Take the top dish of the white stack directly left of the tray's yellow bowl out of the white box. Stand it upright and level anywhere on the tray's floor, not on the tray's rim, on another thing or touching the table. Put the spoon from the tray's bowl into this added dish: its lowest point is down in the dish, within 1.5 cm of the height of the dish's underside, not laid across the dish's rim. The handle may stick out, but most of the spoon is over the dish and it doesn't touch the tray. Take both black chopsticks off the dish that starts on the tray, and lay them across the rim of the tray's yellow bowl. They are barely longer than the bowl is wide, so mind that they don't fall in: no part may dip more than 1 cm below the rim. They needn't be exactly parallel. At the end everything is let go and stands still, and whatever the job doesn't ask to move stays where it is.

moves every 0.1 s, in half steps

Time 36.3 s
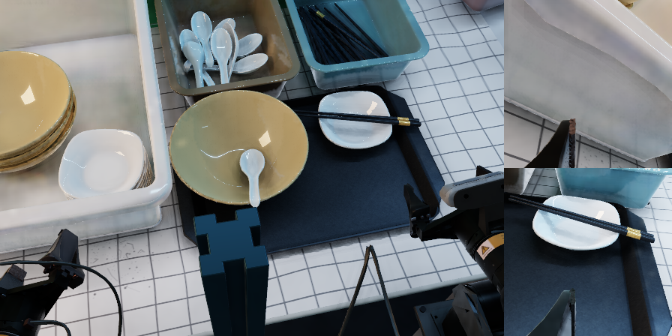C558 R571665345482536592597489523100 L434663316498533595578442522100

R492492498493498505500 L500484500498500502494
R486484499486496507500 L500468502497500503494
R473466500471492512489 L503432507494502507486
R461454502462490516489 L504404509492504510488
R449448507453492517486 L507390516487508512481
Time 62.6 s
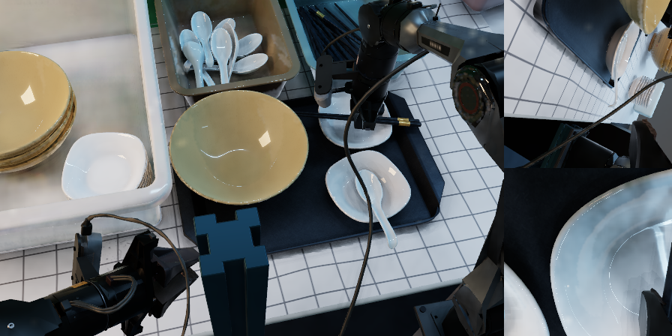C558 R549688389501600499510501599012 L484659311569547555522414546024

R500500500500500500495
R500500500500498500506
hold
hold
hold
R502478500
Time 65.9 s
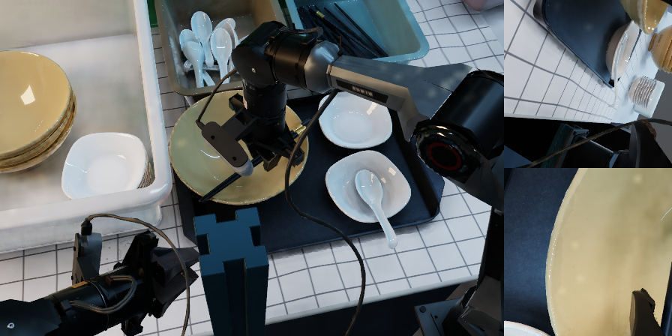C558 R507676360501600499435501576024 L484659311569547555522414546024

R497492503502500502509
R497490503502500502506
R498490502
R498490502
R498490502
R497472503505502505500
R497454503508502510500
R512434501512504513500
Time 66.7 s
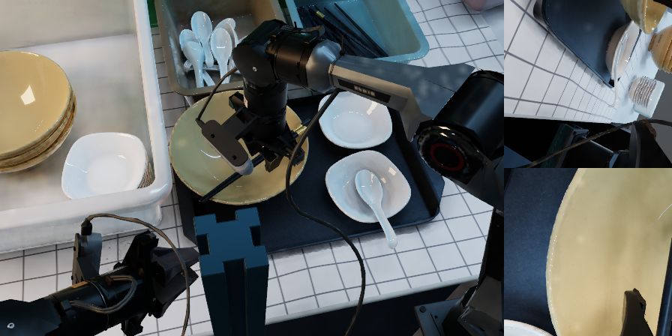C558 R506673360499600501435499576031 L484659311569547555522414546024

R525420497513506515500
R552418489515512517500
R573420483515516517500
R591426477516522520500
R596432472520524523500
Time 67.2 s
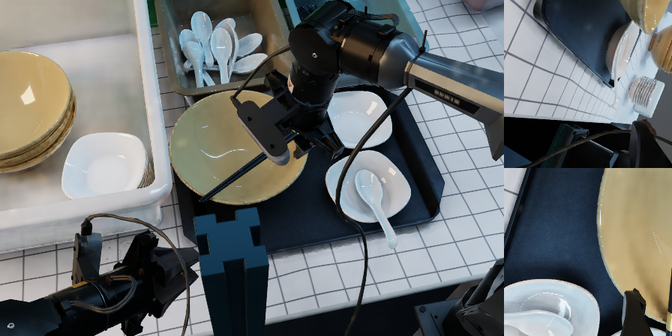C558 R518659356489599510442485580031 L484659311569547555522414546024

R588446470518522520500
R578458472517520518500
R560472478513516515500
R547480483510512512500
R526488491507508508500
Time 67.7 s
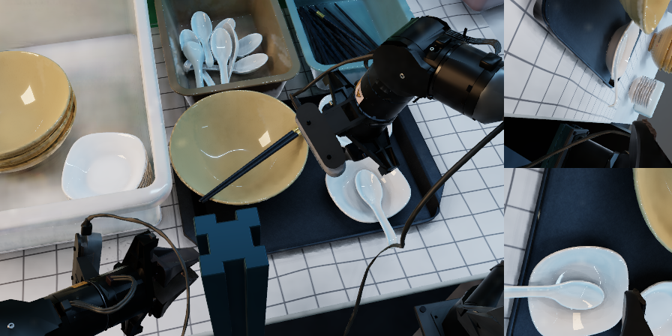C558 R532652350481596520453473584031 L484659311569547555522414546024

R513490497505506505500
R506492501503504503500
R504492501
R504492501
R504492501
R504492501
R504492501
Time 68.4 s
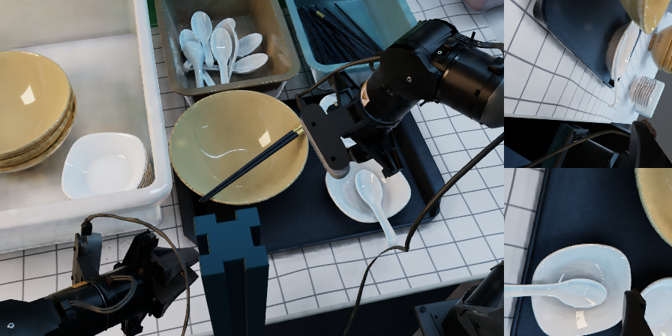C558 R532652350480596521454472584031 L484659311569547555522414546024

R504492501
R502494502
R502496502
hold
hold
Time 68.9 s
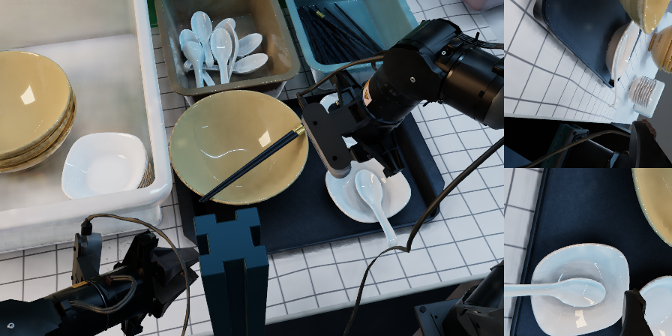C558 R533651350480595522455471584031 L484659311569547555522414546024

hold
hold
hold
hold
hold
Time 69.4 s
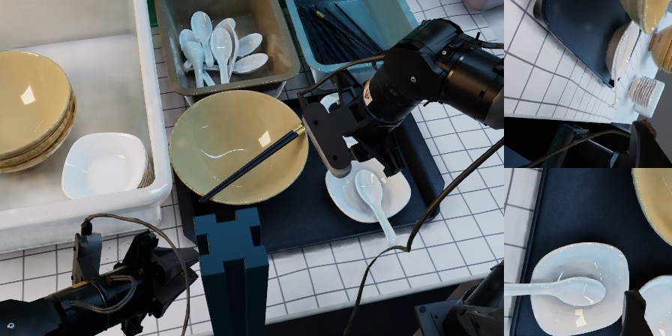C558 R533651350480595522455471584031 L484659311569547555522414546024

hold
hold
hold
hold
hold
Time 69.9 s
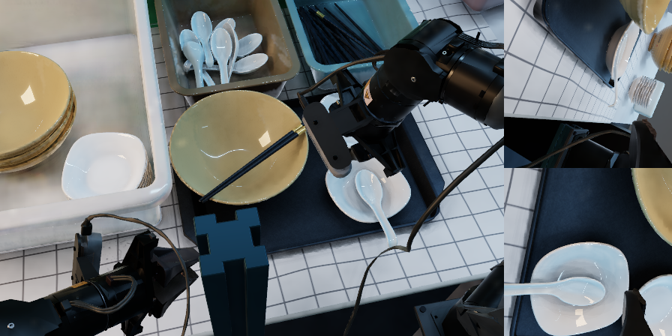C558 R533651350480595522455471584031 L484659311569547555522414546024

done
